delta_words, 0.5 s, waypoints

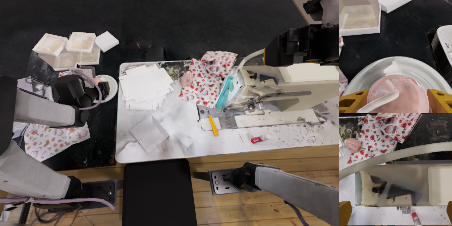R 297 248 250, -4 88 46, 100 1 8, 94. L -293 535 356, -2 50 87, 100 0 2, 53. Camera 568, 4 92 38, 100 -4 0

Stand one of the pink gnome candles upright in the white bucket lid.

R right 0 L left 13 up 9 near 16 tipaway 3 close 7
